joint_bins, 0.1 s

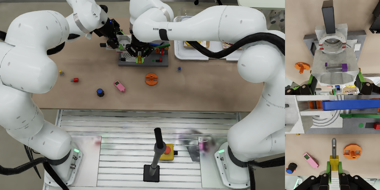R joints 4 26 49 -96 -8 109 55, 406 54 120, -22 3 -97, 0 -100 -3, 18. L joints -24 3 7 -124 -42 130 -77, 524 147 106, 0 -50 -86, 100 -1 0, 79. Camera -208 25 1051, 42 1 -91, 2 -100 0

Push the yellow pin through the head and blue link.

129 130 127 131 127 126 128 2 128 128 128 128 128 128 128 113
